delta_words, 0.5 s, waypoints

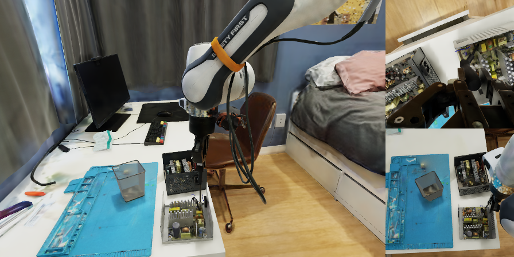R 17 369 566, -2 100 -2, -25 -2 -97, 20. Camera 535, -1 40 92, 100 2 0

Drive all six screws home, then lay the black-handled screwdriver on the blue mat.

R down 3 near 3 tipnear 1 cw 37 tipright 1 close 20
